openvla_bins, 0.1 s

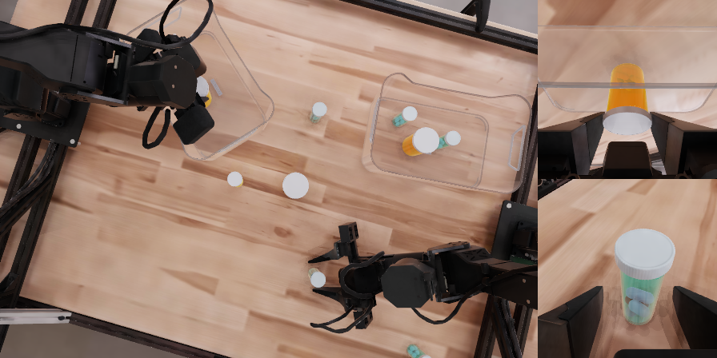R 89 177 696, -85 17 49, -16 -99 7, 47. L -130 -160 671, 41 -19 89, -53 -84 6, 45. Camera 726, 1 -7 -100

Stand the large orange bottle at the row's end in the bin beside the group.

128 128 128 128 128 128 15 128 128 128 128 128 128 190
